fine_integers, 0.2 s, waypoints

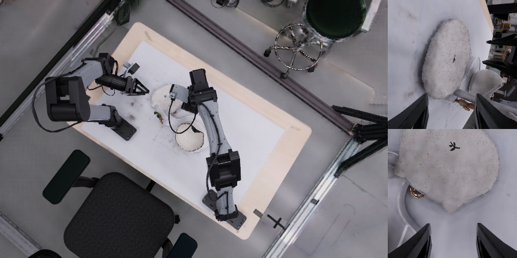R 266 106 67, -13 38 -92, 93 36 2, 49. L 186 278 68, 38 -77 -51, 21 -46 86, 51. Camera 115 -56 1008, 8 7 -99, 62 -79 0
26590,10562,6746,-15819,-23035,-3499,4924,18605,27806,6792,20670,4668,2828,5054

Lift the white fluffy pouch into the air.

26228,11072,5786,-15586,-22743,-3235,4998,18376,27291,7333,20141,4836,2846,4985
